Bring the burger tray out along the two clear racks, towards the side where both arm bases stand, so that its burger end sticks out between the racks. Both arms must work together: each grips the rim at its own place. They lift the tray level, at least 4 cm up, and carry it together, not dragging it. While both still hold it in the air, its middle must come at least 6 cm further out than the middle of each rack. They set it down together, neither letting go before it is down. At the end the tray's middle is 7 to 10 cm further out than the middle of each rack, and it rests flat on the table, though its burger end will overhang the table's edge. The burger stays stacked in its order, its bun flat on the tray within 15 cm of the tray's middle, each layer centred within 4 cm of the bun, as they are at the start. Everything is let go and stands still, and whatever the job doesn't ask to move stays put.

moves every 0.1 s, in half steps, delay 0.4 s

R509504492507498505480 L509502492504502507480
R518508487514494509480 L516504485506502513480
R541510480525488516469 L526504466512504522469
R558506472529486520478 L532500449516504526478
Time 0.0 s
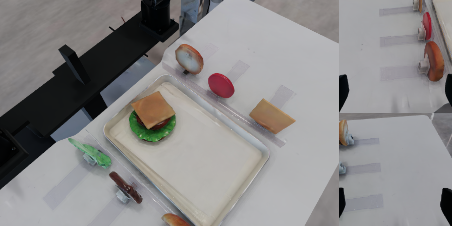C563 R410587270558553438425504434100 L513590386558561447429506430100

R575496479526486520469 L529494434514506525469
R584490486523486520478 L521492427513506523479
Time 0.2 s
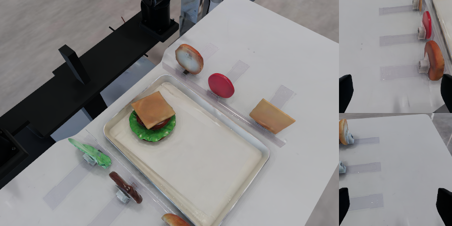C563 R410587270558555440426505433086 L513591386557563447428506430086

R580488493516488518489 L515490433512504519490
R582488504513492515479 L507492430510502518479
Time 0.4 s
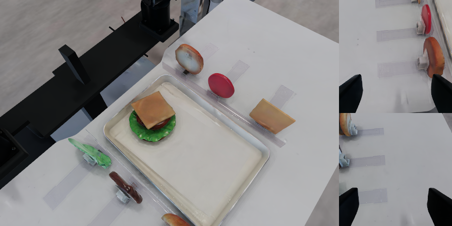C563 R415589269557566450430507429061 L516592383550571450427503432061

R582490510511496515479 L504494429511498515479
R584492516512496516489 L500496428511498512489
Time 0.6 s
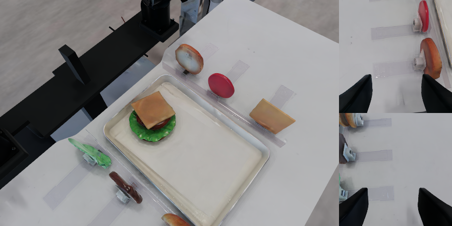C563 R421589268555573459433509426041 L518592377543577453425501434041

R560494510506498513500 L500496446508500509500
R557498516505498512500 L496498445507500507500
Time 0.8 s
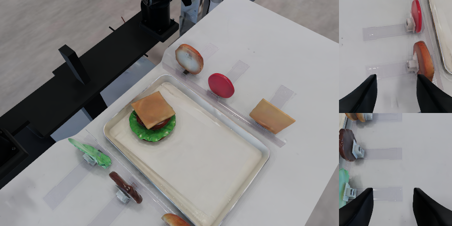C563 R427589268554576464435509424036 L518591373539580455424500435036

R563502522504498513500 L492502437508500509500
R573504531506500516500 L486506427511498512500
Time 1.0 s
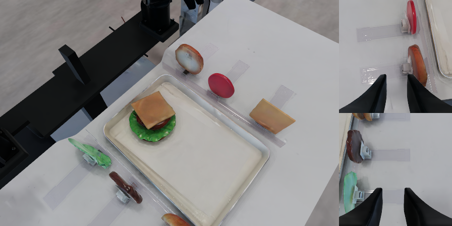C563 R435588270550581469437510423020 L518591367534585459424499435020

R554504521504500513500 L490504444507498507500
R551508524501502513500 L489508446508498506500
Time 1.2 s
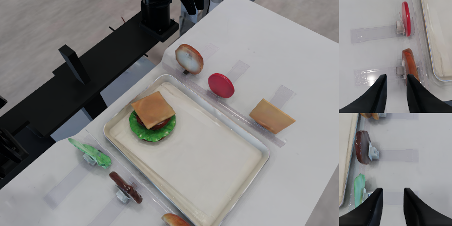C563 R440587271548583471437510423020 L518591363532586461424499435020

R555514528501500516500 L485512441510498505500
R566516538501502516500 L482516432511496506500
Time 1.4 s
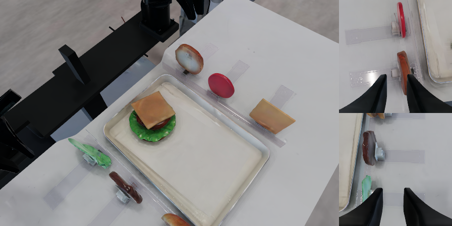C563 R444588274546584473438509422020 L517592359530588463424499435020

R547512525499502511500 L487512450510498505500
R542520526498502513500 L488520454510496505500
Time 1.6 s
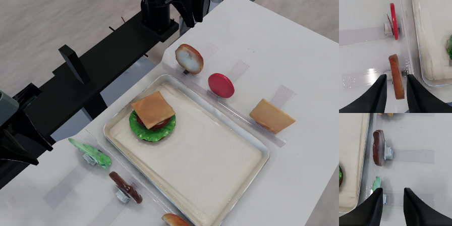C563 R450589277543587475438508422020 L516592354528590466424499435020

R546524531498504513500 L486526451511496503500
R559534539496504517500 L480534442515494505500
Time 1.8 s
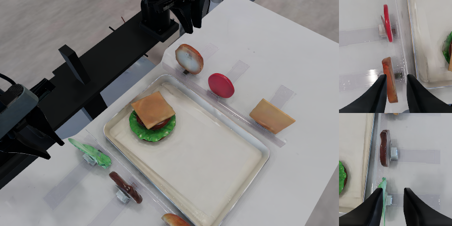C563 R456590280539589476438506422020 L514594348526592470425500434020

R544526528498504513500 L487526455511496503500
R538534522495504515500 L492530461513494502500
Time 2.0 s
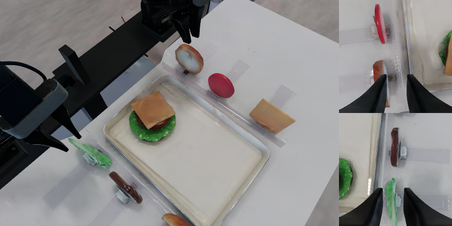C563 R460591283537590477438505422020 L514596345525593473425501434020

R538544522495506518500 L495540464514494501500
R545558527493506522500 L495552459517492501500
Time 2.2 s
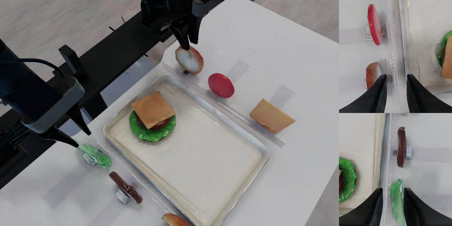C563 R463593285534591477437503422020 L513598342524594477426502433020

R533546519493504517500 L495540470514494501500
R525552504492506518500 L503544476514494501500
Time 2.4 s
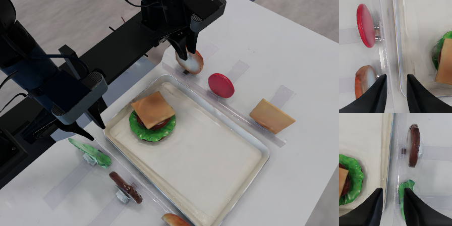C563 R467596289531592476437501422020 L512600338523595480426504432020

R520558493493506519500 L510548481514494501500
R518564487492508521500 L515552484516494499500
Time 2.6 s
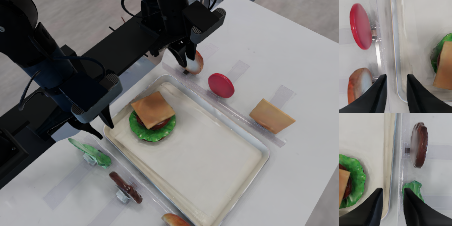C563 R471600291526593475436497423020 L511604335523596485428507431020

R514558485493508519500 L514548485513494499500
R507544481493506517500 L516538491508494500500
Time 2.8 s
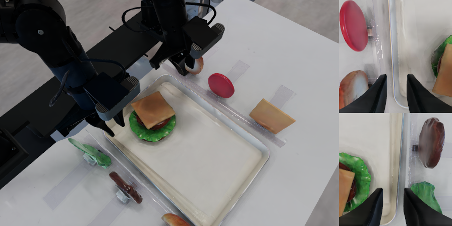C563 R474604294521594475436494423020 L511608333523597490429509430020

R503534476495506512500 L516528494506494500500
R497526476495504512500 L514522498506496500500
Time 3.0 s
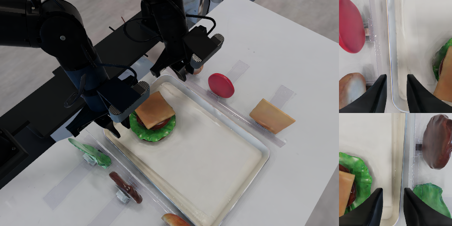C563 R476611294515595473436488424020 L512613331523597496430513430020

R497522476495504510500 L511518498
R497518479497504508500 L509516498503498500500
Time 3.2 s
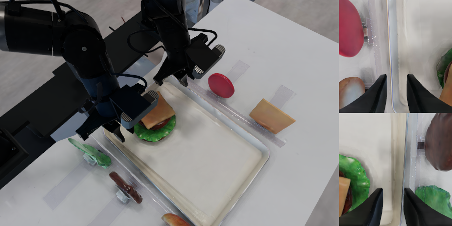C563 R477615294510595472435485425020 L513616331522597500430516430020

R497516481497502508500 L509516498503498500500
R497516481497502508500 L507516499
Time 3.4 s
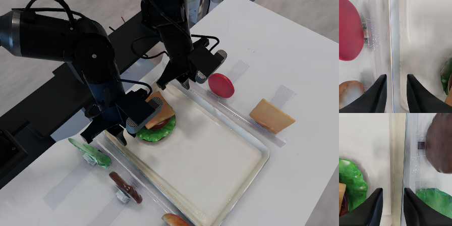C563 R477617293508595471435483426020 L514618331522597501431516429020

R498516483497502508500 L507516499506500500500
R499514484497502505500 L507512499
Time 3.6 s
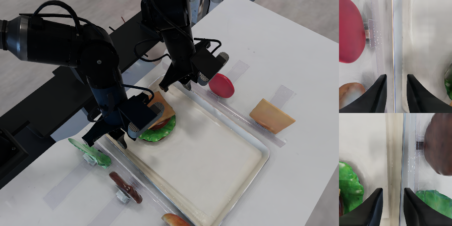C563 R477619291505595471434481427020 L515619331522597503432517428020

R499508487 L504508499
R499504490 L503504500
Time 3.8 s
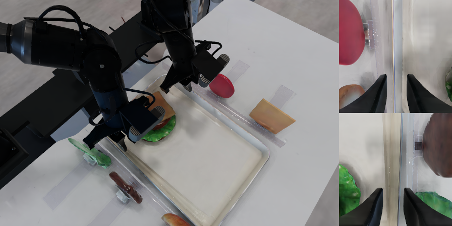C563 R477620290503595470434480427020 L515621331522598503432518428020

R499502490
R499502490
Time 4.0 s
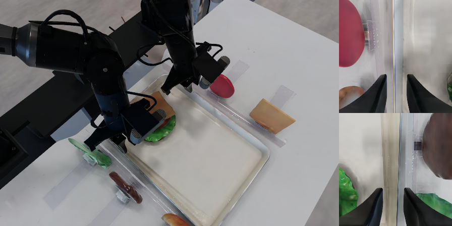C563 R477621290502595470434479428020 L516621331522598504433518428020

R499502490
R499502490
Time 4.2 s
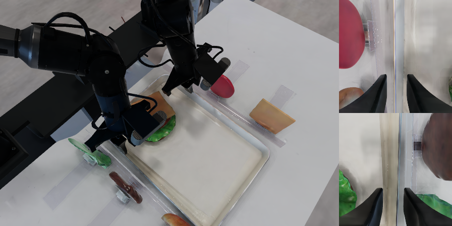C563 R476622290502595470434479428020 L516622331522597505433519428020

R499502490
R500502492
R500502494
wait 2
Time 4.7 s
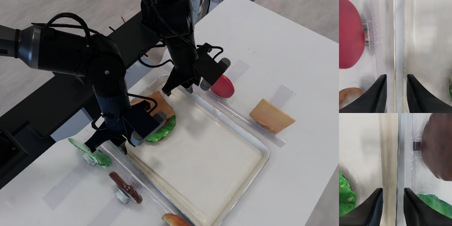C563 R476622289501595470434478428020 L516622331522597505433519428020

hold
R497516494 L501516501
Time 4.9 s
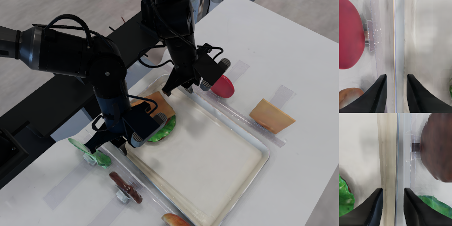C563 R476622289501595470434478428020 L516622331522597505433519429020

R495532494 L503532503
R495540494 L504538504
R495534497 L504532507
R495528497 L501528507
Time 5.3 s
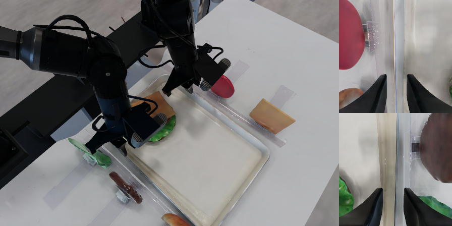C563 R476622288501595469434478428020 L516622331522597505433519429020

R495524497 L501524507
R495524497 L501524507
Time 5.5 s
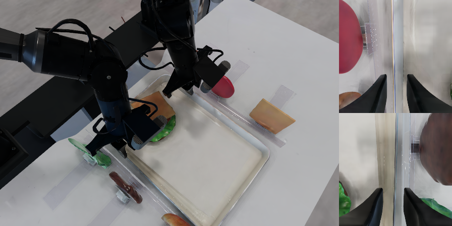C563 R476625288500595469435477428020 L516625331522597505432519429020

R495524497 L501524507
R493524498 L501524507
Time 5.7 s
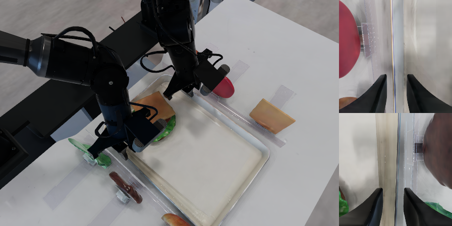C563 R476627288501595469435477428020 L517627331522597505432519430020

R493524498 L500524506
R493522498 L500520506
